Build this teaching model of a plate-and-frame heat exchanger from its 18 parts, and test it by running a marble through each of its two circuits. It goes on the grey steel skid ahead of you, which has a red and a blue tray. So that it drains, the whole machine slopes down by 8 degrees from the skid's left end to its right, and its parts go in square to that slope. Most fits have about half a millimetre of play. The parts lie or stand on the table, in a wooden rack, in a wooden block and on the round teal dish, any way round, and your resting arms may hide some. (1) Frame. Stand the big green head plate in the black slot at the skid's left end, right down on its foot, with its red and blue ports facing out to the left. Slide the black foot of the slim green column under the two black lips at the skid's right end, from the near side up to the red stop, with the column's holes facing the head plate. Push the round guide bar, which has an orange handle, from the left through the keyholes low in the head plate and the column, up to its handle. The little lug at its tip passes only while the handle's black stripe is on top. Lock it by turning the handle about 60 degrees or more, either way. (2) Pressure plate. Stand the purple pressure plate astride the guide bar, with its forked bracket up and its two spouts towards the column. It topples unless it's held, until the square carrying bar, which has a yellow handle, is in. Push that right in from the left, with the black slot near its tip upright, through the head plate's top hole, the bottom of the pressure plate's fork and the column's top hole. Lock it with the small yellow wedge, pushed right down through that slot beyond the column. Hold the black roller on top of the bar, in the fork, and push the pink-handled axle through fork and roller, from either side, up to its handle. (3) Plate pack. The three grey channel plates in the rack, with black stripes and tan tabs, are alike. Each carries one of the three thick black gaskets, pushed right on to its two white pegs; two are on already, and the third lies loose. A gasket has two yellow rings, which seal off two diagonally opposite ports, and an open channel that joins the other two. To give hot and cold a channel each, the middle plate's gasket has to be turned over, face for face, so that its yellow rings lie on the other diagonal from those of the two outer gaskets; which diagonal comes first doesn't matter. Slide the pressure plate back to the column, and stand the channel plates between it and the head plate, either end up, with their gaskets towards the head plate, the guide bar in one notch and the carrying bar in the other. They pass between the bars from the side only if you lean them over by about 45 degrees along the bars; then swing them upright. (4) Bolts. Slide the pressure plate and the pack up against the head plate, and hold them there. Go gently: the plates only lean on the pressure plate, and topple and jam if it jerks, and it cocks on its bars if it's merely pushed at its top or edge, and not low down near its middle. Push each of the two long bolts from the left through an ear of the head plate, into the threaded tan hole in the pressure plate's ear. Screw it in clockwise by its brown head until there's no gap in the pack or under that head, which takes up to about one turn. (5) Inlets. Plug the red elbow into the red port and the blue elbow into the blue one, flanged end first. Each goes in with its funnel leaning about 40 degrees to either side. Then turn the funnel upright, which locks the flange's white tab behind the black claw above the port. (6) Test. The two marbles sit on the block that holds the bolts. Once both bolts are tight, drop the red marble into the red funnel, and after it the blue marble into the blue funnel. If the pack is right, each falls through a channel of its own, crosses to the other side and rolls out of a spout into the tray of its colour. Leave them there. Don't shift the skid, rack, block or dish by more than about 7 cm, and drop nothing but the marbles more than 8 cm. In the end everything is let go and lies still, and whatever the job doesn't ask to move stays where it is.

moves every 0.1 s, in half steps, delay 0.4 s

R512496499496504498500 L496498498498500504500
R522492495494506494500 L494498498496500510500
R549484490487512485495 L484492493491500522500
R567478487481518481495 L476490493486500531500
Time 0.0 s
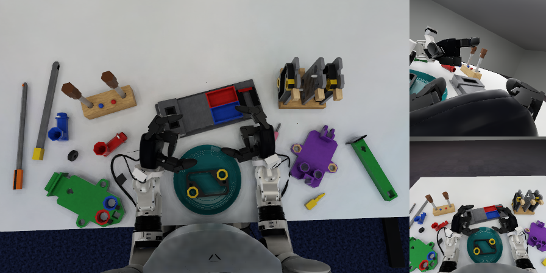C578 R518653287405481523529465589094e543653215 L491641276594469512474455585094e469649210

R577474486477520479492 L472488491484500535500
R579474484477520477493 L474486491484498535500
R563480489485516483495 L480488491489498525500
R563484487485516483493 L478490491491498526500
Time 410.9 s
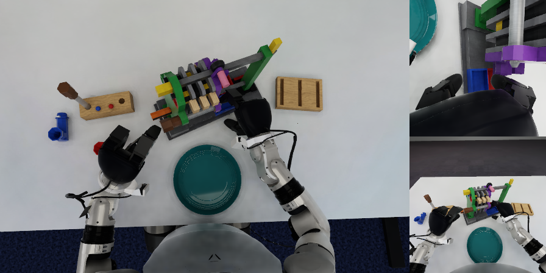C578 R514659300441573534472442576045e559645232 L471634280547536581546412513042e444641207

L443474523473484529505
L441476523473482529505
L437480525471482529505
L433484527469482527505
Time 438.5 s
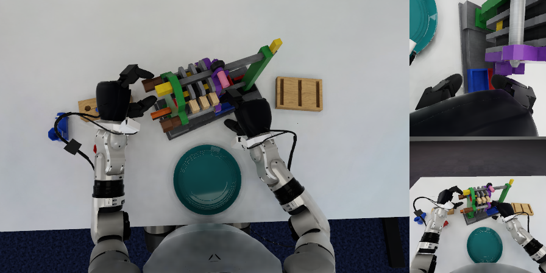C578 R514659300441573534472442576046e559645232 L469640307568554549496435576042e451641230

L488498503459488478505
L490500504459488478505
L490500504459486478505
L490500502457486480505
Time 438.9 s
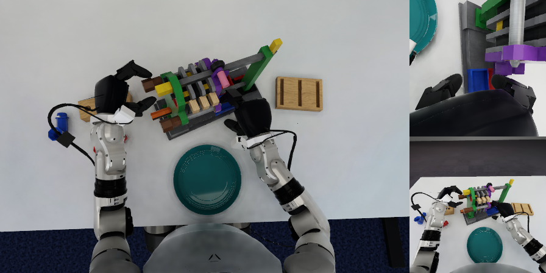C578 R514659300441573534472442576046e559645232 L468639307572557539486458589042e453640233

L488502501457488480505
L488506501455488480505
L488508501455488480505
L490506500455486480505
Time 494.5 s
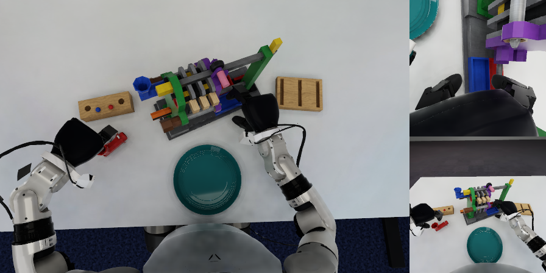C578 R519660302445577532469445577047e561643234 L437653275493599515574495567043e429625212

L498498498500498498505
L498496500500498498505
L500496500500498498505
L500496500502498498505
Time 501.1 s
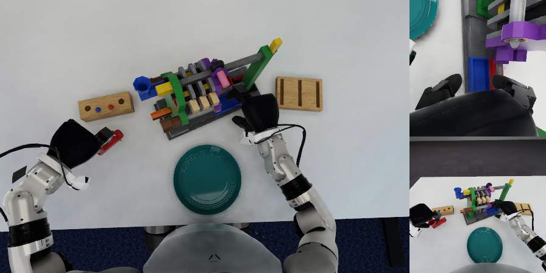C578 R519660302445577532469445577047e561643234 L436652274493598516575495566032e429624211

L516480501504506506490
L532456502510512510490
L546440500513516515490
L556424499519520517490
L560418497521522517490
L558416499525524515490
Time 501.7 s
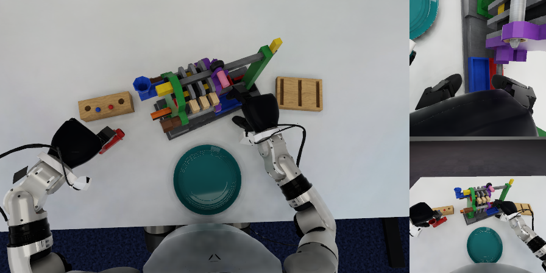C578 R519660302445577532469445577047e561643234 L438649275491598519577495563032e428624211

L556416499527524515490
L552428503527522517490
L552438507529518519490
L545462514525510523490
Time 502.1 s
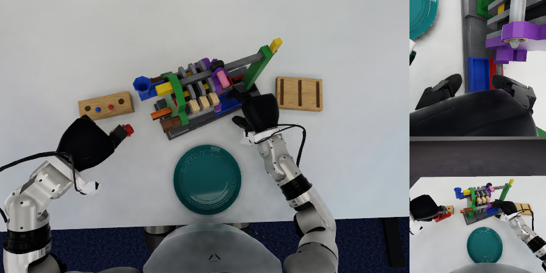C578 R519660302445577532469445577047e561643234 L447636275484593532585497552032e427621212

L539484516519502523490
L527496515513498521490
L523504515507498516490
L517506515505496514490
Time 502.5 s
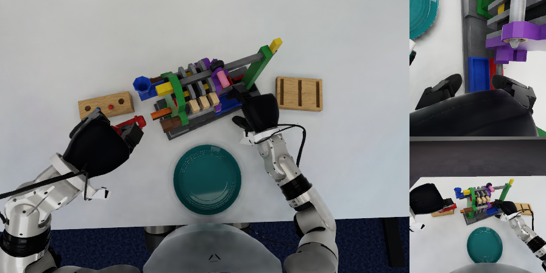C578 R519660302445577532469445577047e561643234 L458620276479582554593499538032e426618217

L515508513503496512490
L511508511502496510490
L511508511502496510490
L511508513504496510490
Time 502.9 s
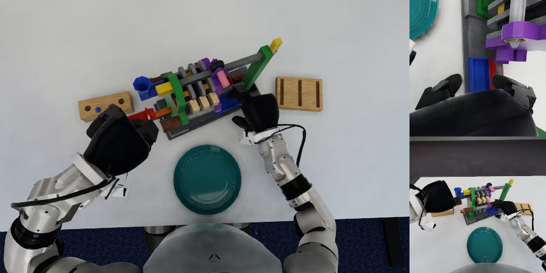C578 R519660302445577532469445577047e561643234 L464619279471574560592506538032e427618222

L511508513504496510490
L506506510502496508490
L502506506
L500506504
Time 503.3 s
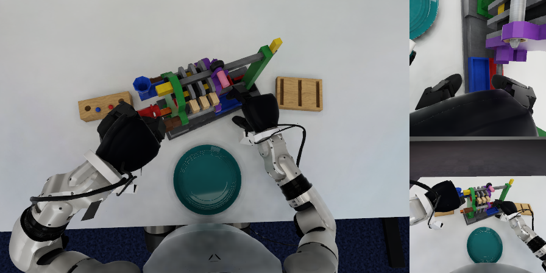C578 R519660302445577532469445577047e561643234 L466619280466571562592511539032e429618226

L500504504
L500504504
L498504504
L498502502
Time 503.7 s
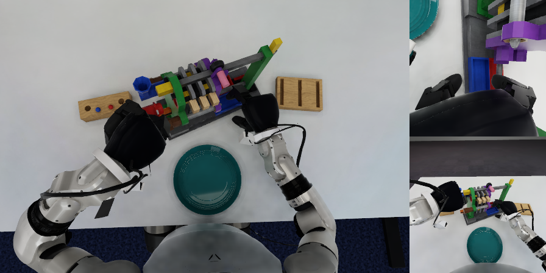C578 R519660302445577532469445577047e561643234 L467619281463569562591513540032e429619228

hold
hold
L502502502
L504502502502498500490
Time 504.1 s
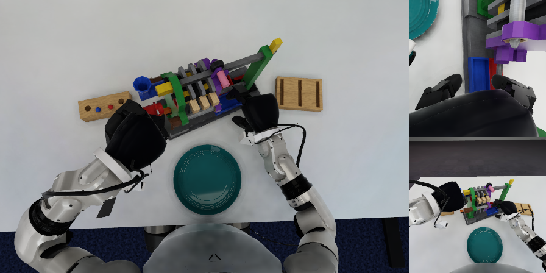C578 R519660302445577532469445577047e561643234 L467619281462569562591514540032e430619228

L506500504
L508500504
L512500505502500500490
L514502505
L514502507
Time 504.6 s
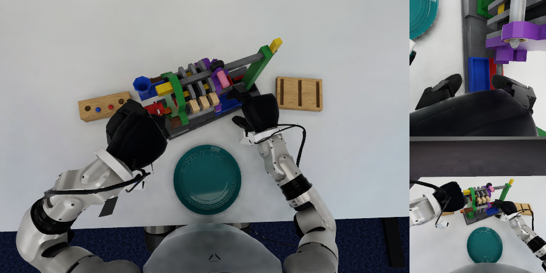C578 R519660302445577532469445577047e561643234 L468620282462569562590513541032e430619229

L514502507
L512502507
L512502507
L514500507
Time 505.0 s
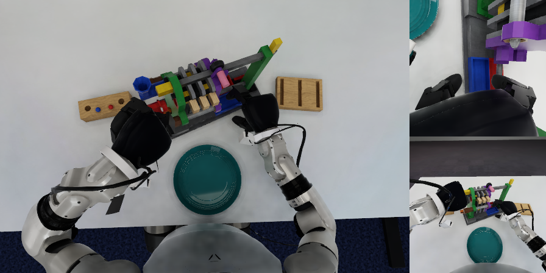C578 R519660302445577532469445577047e561643234 L470620283462568562590513541032e431620231

L512500507
L510502504
L510502504502500500490
L512502507
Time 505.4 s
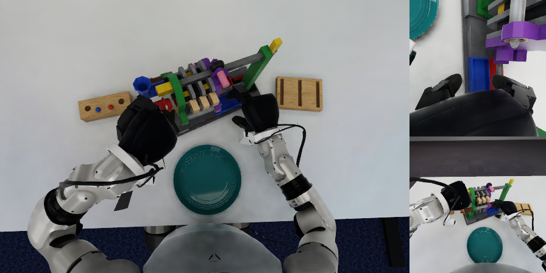C578 R519660302445577532469445577047e561643234 L472620284462568562590513541032e433621233

L514500507506502502490
L514502505506502504490
L514502503508502504490
L516502503510504502490
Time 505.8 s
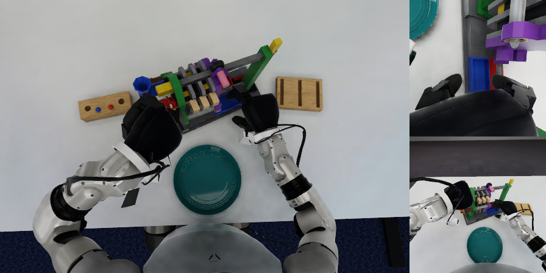C578 R519660302445577532469445577047e561643234 L474621285462568563590513541032e434622235

L514500501508504502490
L510500498506502502490
L508498498
L500500500500500500490
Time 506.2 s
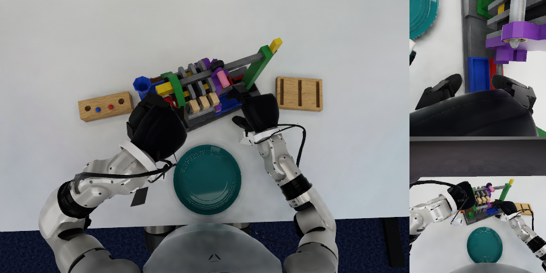C578 R519660302445577532469445577047e561643234 L476621286460565565590513542032e436623236

hold
hold
hold
L502498500496500498490
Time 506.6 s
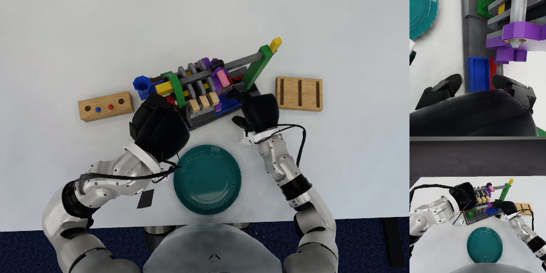C578 R519660302445577532469445577047e561643234 L476622286459563566589514543032e437624237

L502498502492500496490
L502494504480500491490
L502492506473500485490
L502492506467498482490
L502492508463498480490
L502492508461496480490
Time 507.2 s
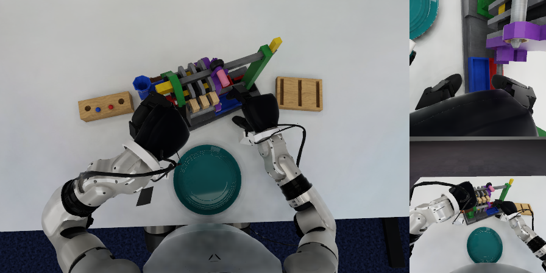C578 R519660302445577532469445577047e561643234 L476621287459565564589514543032e437623238

L500492510461496478490
L500494510461496478490
L500494510463496478490
L500494510465496480490
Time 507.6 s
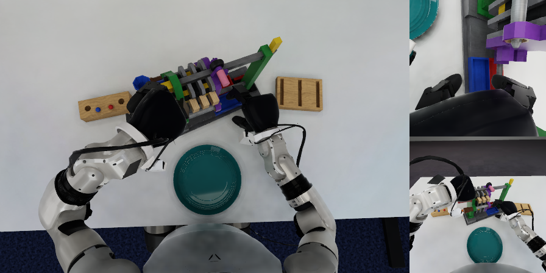C578 R519660302445577532469445577047e561643234 L476620288465582545590515542032e438618242

L502494510467498482490
L502496508475498487490
L504496504483500489490
L504496502492502494490
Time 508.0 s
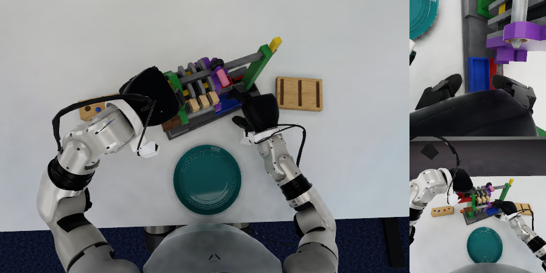C578 R519660302445577532469445577047e561643234 L475620290474593526590513543032e439615245

L506496500
L506496500
L506494498
L506496498
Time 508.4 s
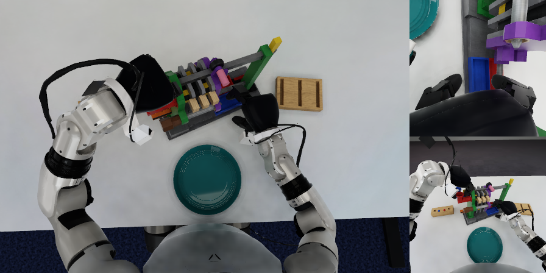C578 R519660302445577532469445577047e561643234 L474620292480597511589513543032e440613247

L506496498
L506496500
L504496500
L504496500
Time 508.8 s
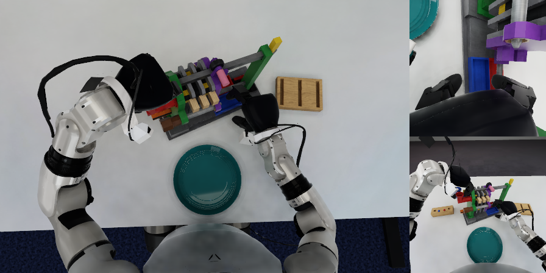C578 R519660302445577532469445577047e561643234 L474620292481598510590513542032e440612247

L504496500
L504496500
L504496500
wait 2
L502498500500500500517
L502498500500500500517
L500500500500500500512
L494506500498498502507
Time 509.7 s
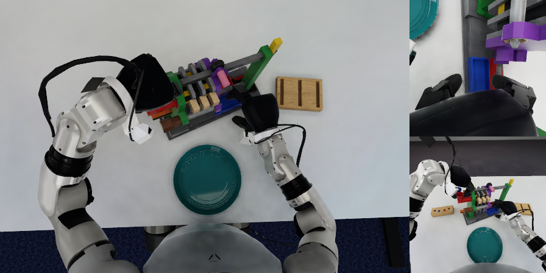C578 R519660302445577532469445577047e561643234 L474619291481598511590513542032e441612247

L492506500496498504506
L492506500498498504505
L492506500498498502505
L494504500498498502505
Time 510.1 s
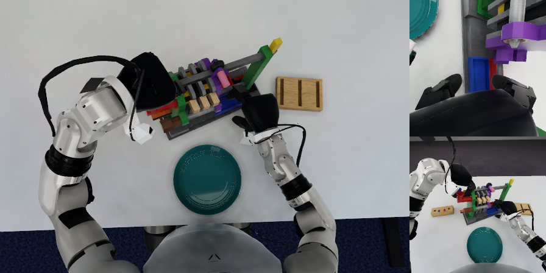C578 R519660302445577532469445577047e561643234 L476618292483598512591511541037e441612248

L496502500500498502505
L496500500500498502505
L498500502500498500505
L498500500500498500505
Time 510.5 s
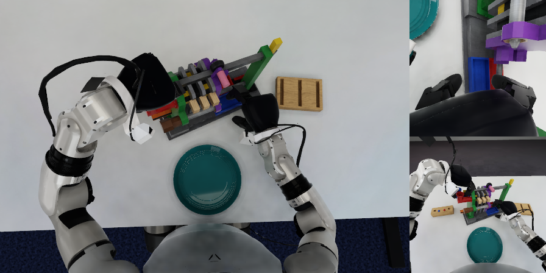C578 R519660302445577532469445577047e561643234 L475619292482598511590512541038e441612248

L500500500500500500505
L500500500500500500505
L500500500500500500505
L500500500500500500505
R506488498500500502500 L502492498500500500505
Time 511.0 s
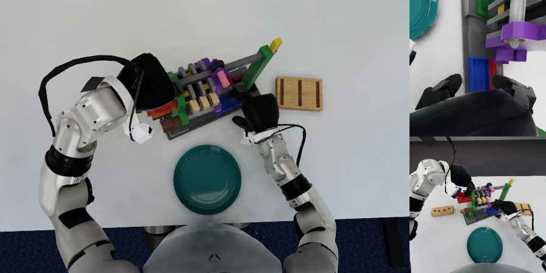C578 R519660302445577532469445577047e561642234 L475619291482598511590512541038e441612248

R512474497502498504500 L502484498502500500505
R524444495506498510492 L502464498504498500500
R532422494509498516492 L502448498504496498500
R532406494515498525486 L490438506504486492500
R528402493519498529487 L477438515503478486500
R520408493524500533483 L461446526501468478496
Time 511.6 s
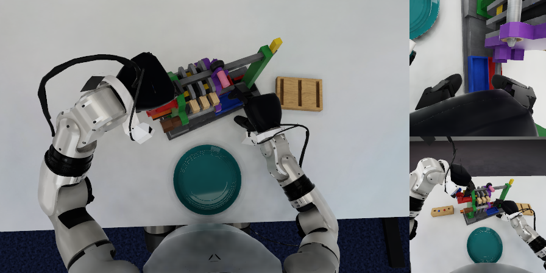C578 R522656302444576533469444577047e563642233 L475617291480597511590513542038e441610248

R514416493528502533488 L454456532501464476500
R502426494532502534483 L448478532501462474500
R492434494532502534488 L447492529501462474500
R476444491533502528486 L443514525501460474495
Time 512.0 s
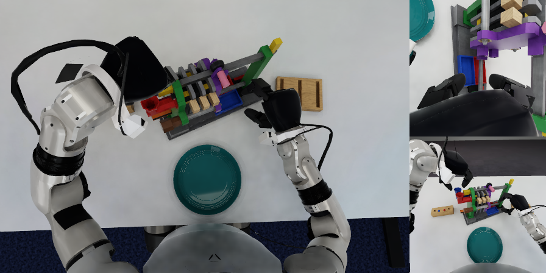C578 R527641300433563540478432570032e567640230 L472606294485598513585507553038e441606249

R465450486535502520490 L443530523501460476495
R451464484530500503487 L445544519501460480493
R443474479525496489492 L449550516503462482494
R457484486515496487500 L465534510505474488500
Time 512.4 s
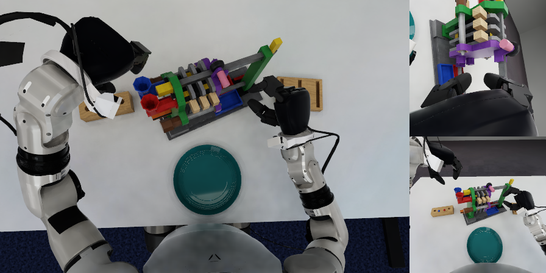C578 R526630300424543550492419558017e566641229 L464604298496599510573496568038e439606247

R466492492509496486500 L470538509504474490495
R470496499503496486500 L468548508504472490500
R472498501503496488500 L470552507502474490500
R480500503500498492500 L474550507502474490500
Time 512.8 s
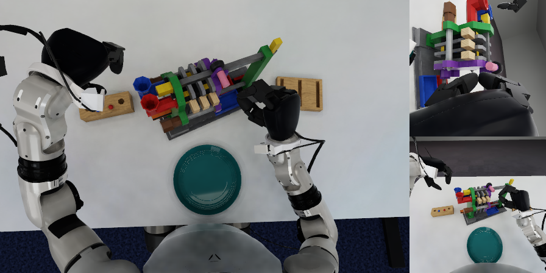C578 R519624297423532555494410544000e563644230 L454614300506599508554490584032e436612243

R488502503 L472556507502472490500
R492502506 L474558505502474492500
R496502504 L474560505502472494500
R496502504 L474564505502470494500
